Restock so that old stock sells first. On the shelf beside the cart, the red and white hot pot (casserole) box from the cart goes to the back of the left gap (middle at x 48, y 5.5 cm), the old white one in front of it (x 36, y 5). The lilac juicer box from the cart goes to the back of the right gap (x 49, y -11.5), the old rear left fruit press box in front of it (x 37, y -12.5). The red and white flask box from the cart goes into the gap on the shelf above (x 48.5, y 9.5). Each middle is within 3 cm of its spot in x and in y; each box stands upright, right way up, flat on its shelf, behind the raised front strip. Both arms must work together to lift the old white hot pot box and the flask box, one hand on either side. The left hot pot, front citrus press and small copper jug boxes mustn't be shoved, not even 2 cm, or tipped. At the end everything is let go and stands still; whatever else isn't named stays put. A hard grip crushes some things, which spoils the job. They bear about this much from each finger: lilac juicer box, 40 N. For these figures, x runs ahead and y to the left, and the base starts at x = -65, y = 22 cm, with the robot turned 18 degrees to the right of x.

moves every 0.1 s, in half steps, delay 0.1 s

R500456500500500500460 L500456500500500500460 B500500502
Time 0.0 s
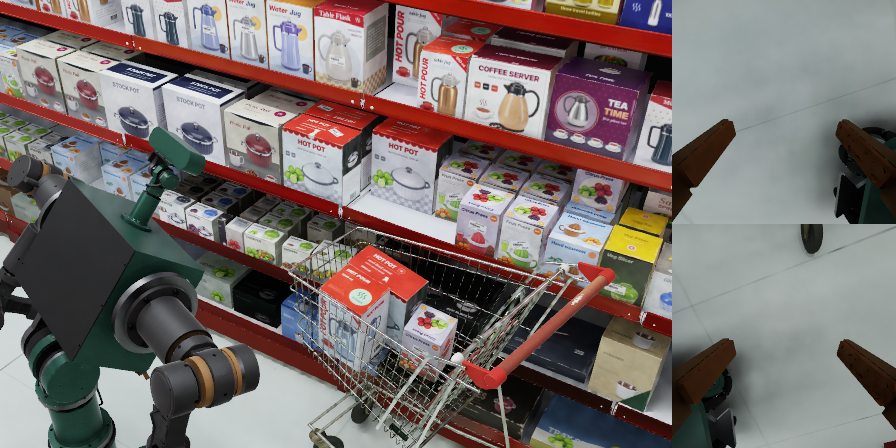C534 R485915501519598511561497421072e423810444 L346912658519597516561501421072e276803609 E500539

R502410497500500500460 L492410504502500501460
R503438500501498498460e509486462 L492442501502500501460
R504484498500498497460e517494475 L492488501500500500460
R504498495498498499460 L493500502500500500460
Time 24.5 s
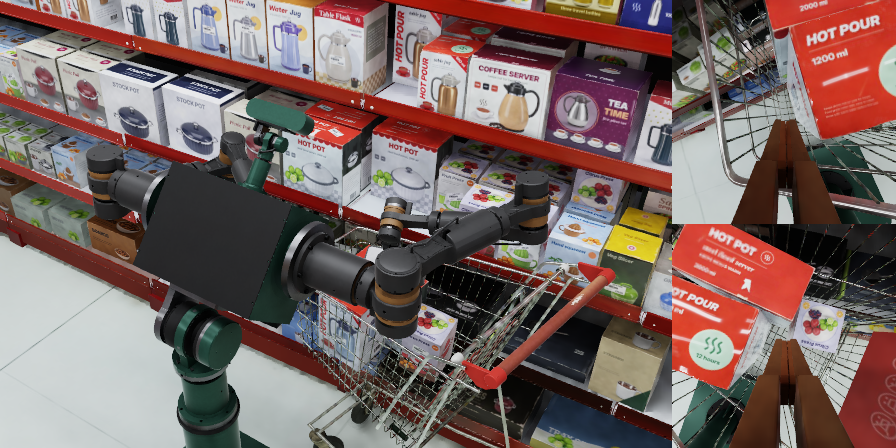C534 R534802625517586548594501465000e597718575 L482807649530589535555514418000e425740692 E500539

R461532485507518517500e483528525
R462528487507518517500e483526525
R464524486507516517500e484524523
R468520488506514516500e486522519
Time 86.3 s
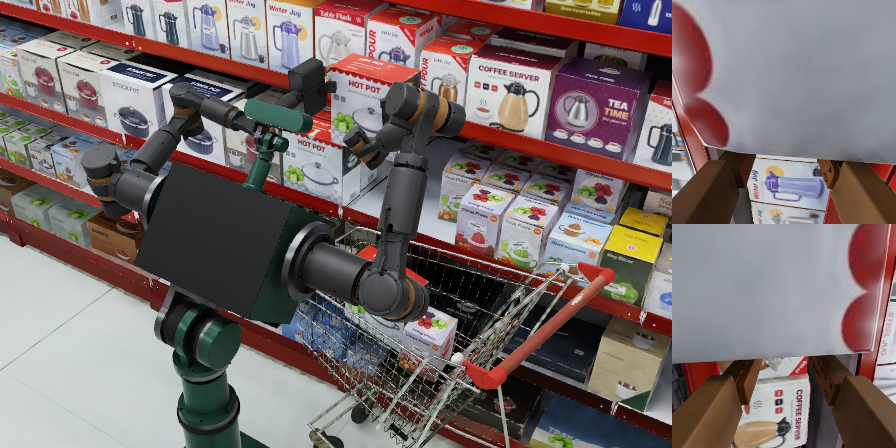C534 R542696691533481593490402483031e543656574 L493697723561490579504599510032e392715717 E500530

R472500516 L484498508
R467500519 L480500513
R466500518 L479500512
R468502517 L481500511
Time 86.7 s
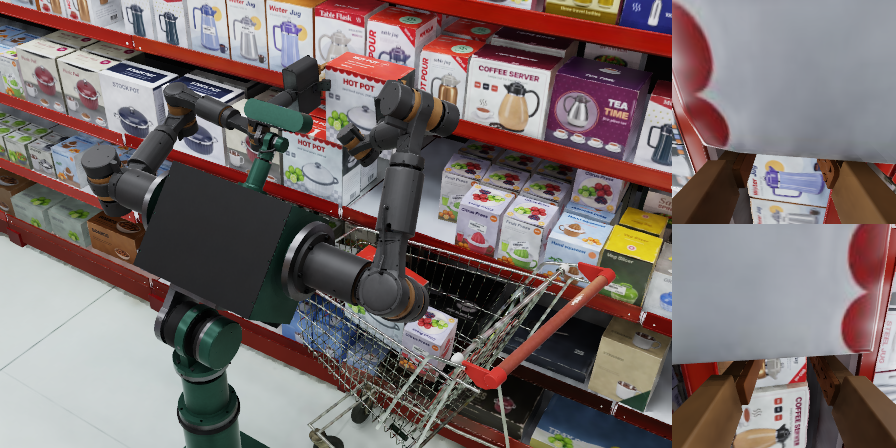C534 R538696694533481592489402483031e541657576 L489697726561490579504599509032e387716718 E500530

R468502517 L481500511
R467500519 L479500512
R467500519 L479498512
R476502511 L489498505
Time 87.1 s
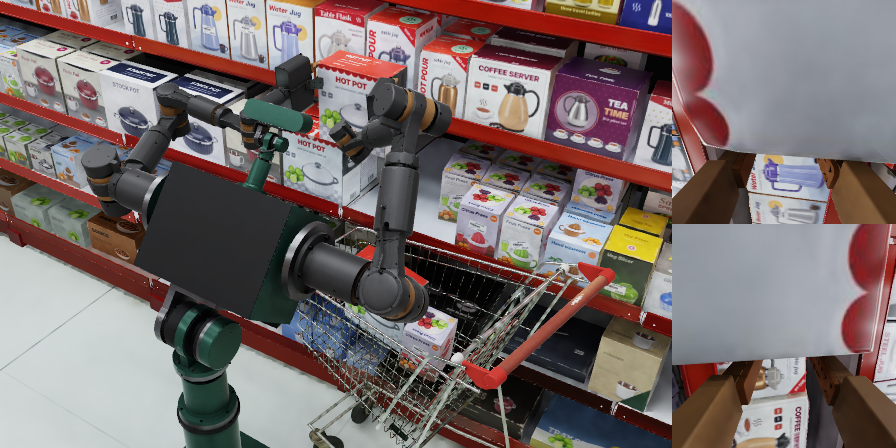C534 R534696698533481592489402483031e538658579 L484697730561490579505599509032e381717720 E500530

R476502511 L491500504
R471500514 L486500507
R468502517 L482500512
R468502517 L480500513
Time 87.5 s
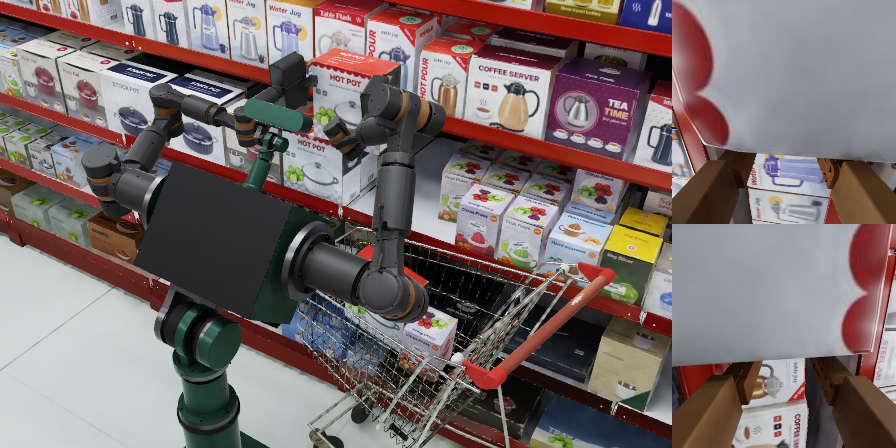C534 R530696701533480592489402483031e535660581 L480696732561490579505599509032e377718721 E500530

R467502519 L479500512
R467500519 L481500511
R468502517 L481498511
R468502517 L481498511
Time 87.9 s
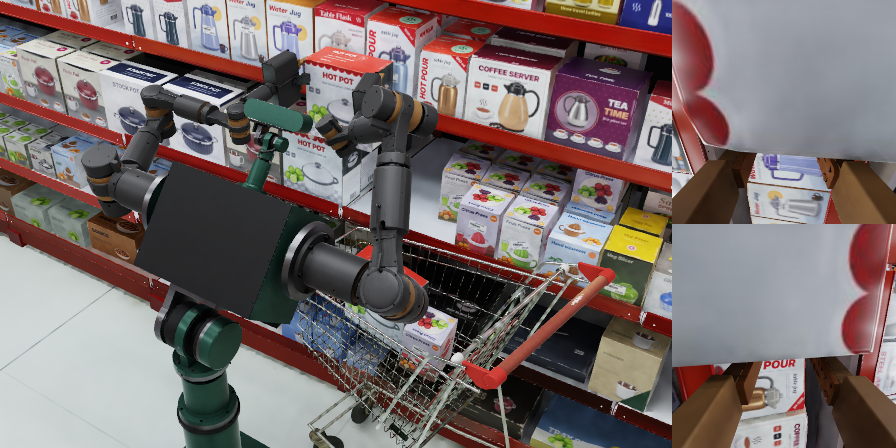C534 R526696704533480592489402483031e532661584 L476697735561490579505599509032e371720723 E500530

R476502511 L489500505
R476502511 L489500505
R471500514 L484500508
R466502518 L481500511
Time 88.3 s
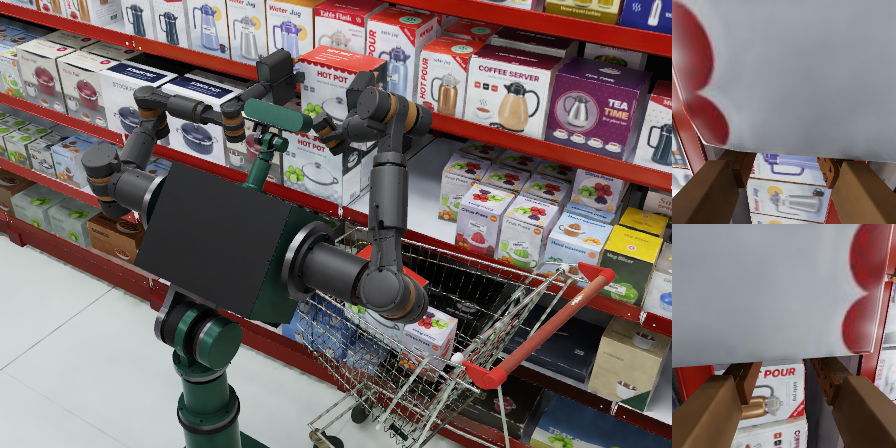C534 R522696707533480592489402483031e530663586 L472697738561490579505599509032e366721723 E500530

R468502517 L481500511
R468502517 L482500512
R466502518 L480498513
R466502518 L479498512
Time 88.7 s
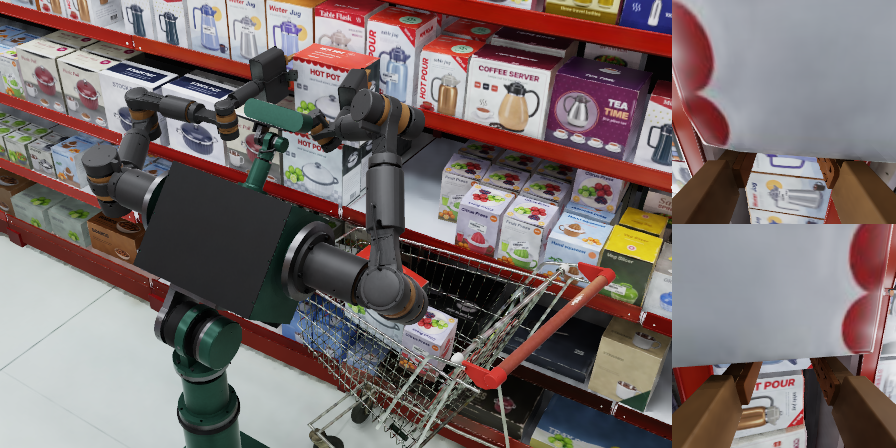C534 R517696711533480592489402483031e526665589 L467697742561490579505599509032e359722724 E500530

R468502517 L481500511
R478502510 L491500504
R476502511 L489500505
R472500516500500500500 L484498508
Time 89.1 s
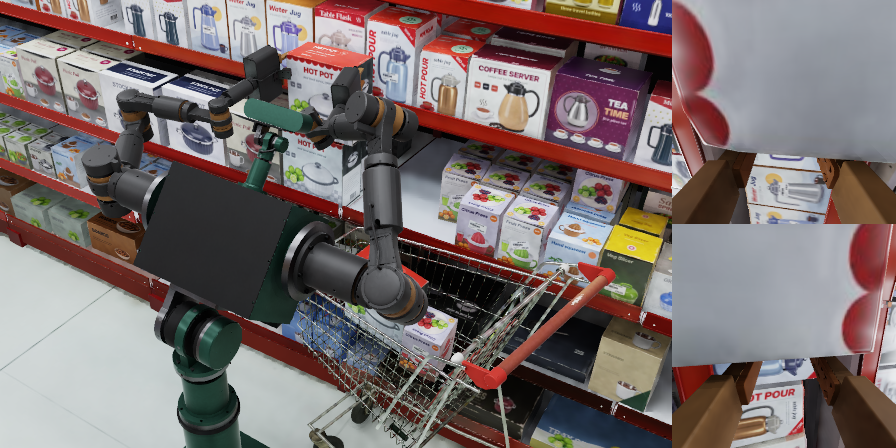C534 R512696713533480592489402483031e523668591 L463697745561490579505599509032e353723723 E500530

R468502517 L481500511
R466504518 L481500511
R466502518 L482500512
R468502517 L482500512502502499500
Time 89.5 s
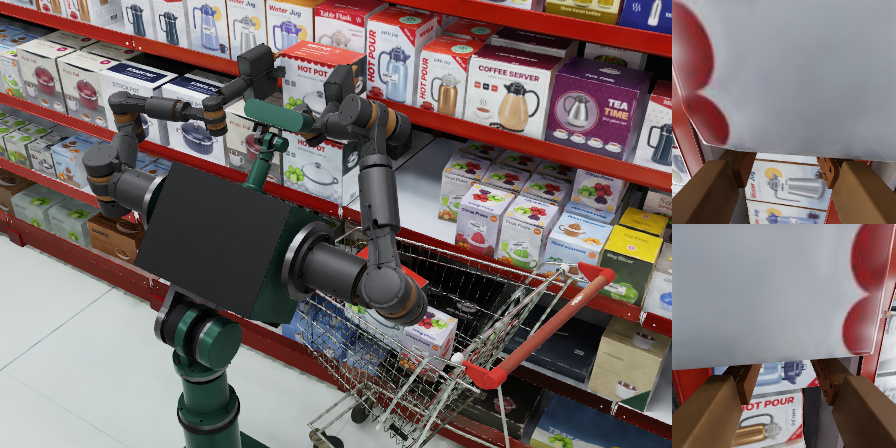C534 R508695717534480592488402483031e520671593 L458697748561490579505599509032e347725723 E500530

R468504517 L481500511
R466504518 L481500511
R476502511 L489500505
R476502511 L489500505
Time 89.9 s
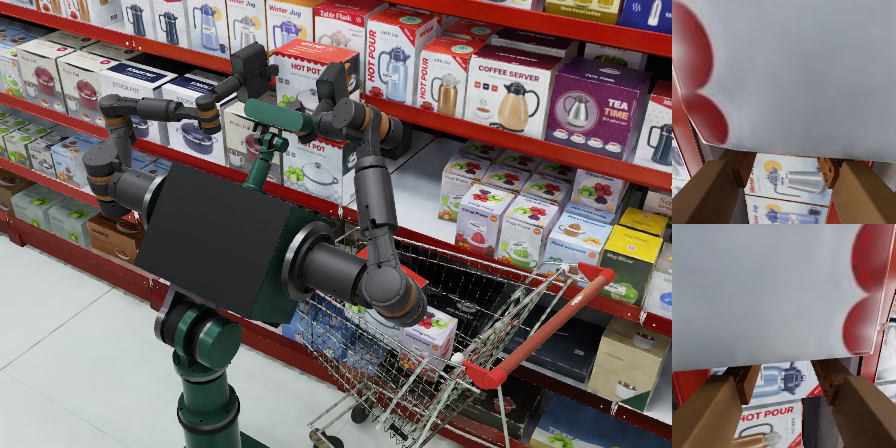C534 R504695720534480592488402483031e516674596 L454697751561489579506599509032e341726722 E500530

R471502514 L486500507
R468504517 L481500511
R466504518 L482500512
R465504516 L482500512
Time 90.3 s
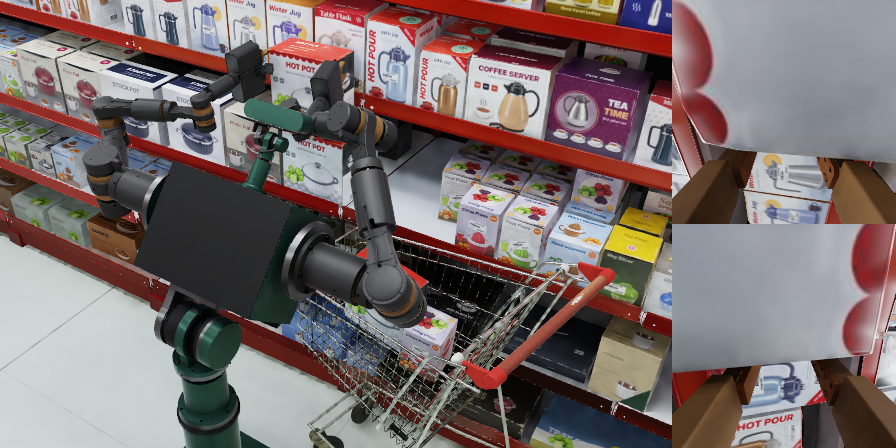C534 R500695723534480592488402483031e514677597 L450697753561489578506599509032e337727721 E500530

R467504515 L479500512
R466504518 L479500512
R466504518 L482500512
R476504511 L492500506
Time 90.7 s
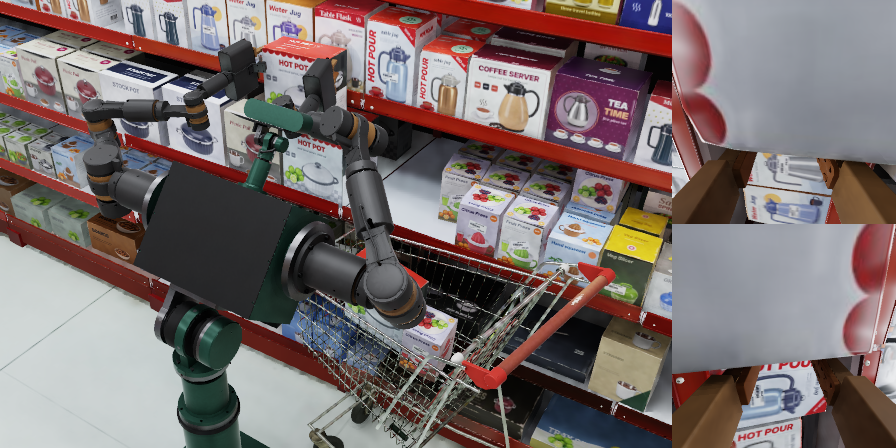C534 R495695726534480592488402483031e510681599 L445697757561489578506599509032e330729719 E500530

R477504508 L492500503
R476504511 L489502505
R478512510 L491508504
R482518505 L496514501
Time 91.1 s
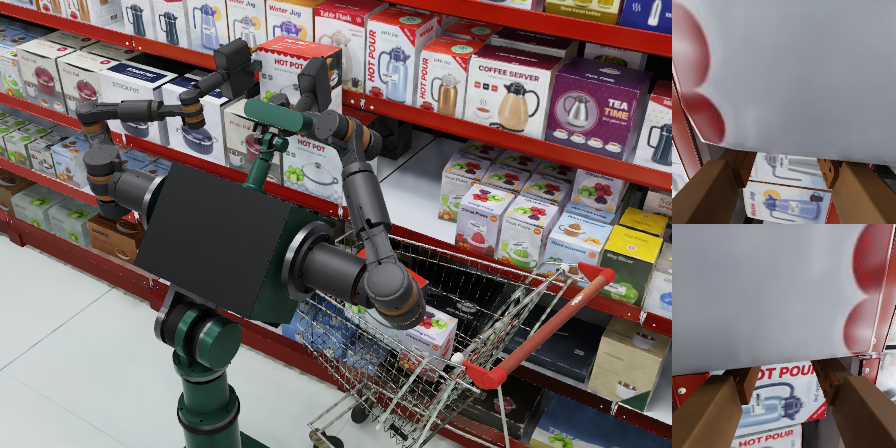C534 R492696729534480592488402483031e507684601 L442697759561489578506599510032e326730717 E500530

R487514502 L502512496
R490510499 L504506495
R491510501 L506506494
R491510501 L506508494
